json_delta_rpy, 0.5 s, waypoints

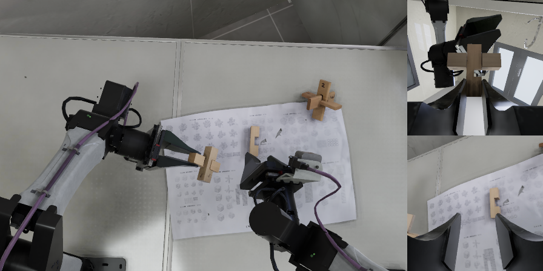R 255 -70 127, 92 12 -36, -3 -92 -39, 47. L 244 69 167, -22 -92 -32, 98 -21 -6, 19. Camera 146 42 1028, 17 1 -99, 4 -100 0

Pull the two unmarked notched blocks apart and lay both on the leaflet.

{"right": {"position": {"x": -80.7, "y": 99.0, "z": 50.6}, "rotation": {"roll": 23.9, "pitch": 19.2, "yaw": 5.7}, "grip": 0.55}, "left": {"position": {"x": 0.2, "y": 0.3, "z": -0.2}, "grip": 0.00}}
